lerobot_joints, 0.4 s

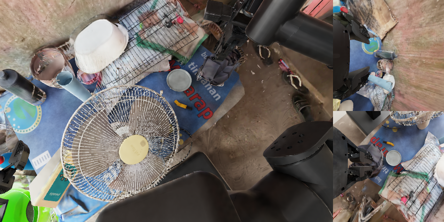R joints -18 -81 11 -120 -20 74 66, 389 -441 176, 15 15 -98, 72 -70 1, 10. L joints 5 28 23 -122 27 49 -29, 520 342 182, 87 -34 -36, -34 -94 7, 82. Camera 157 -37 793, 24 -17 -95, -57 -82 1
{"right_j1.pos": -17.9, "right_j2.pos": -81.1, "right_j3.pos": 10.7, "right_j4.pos": -119.7, "right_j5.pos": -19.5, "right_j6.pos": 74.2, "right_j7.pos": 66.2, "right_grip.pos": 12, "left_j1.pos": 4.9, "left_j2.pos": 27.6, "left_j3.pos": 23.5, "left_j4.pos": -122.5, "left_j5.pos": 26.9, "left_j6.pos": 49.1, "left_j7.pos": -29.3, "left_grip.pos": 100}

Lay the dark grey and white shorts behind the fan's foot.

{"right_j1.pos": -32.7, "right_j2.pos": -80.6, "right_j3.pos": 20.2, "right_j4.pos": -121.8, "right_j5.pos": -11.0, "right_j6.pos": 74.3, "right_j7.pos": 78.1, "right_grip.pos": 0, "left_j1.pos": 8.2, "left_j2.pos": 29.1, "left_j3.pos": 29.8, "left_j4.pos": -127.5, "left_j5.pos": 30.9, "left_j6.pos": 55.2, "left_j7.pos": -32.4, "left_grip.pos": 100}
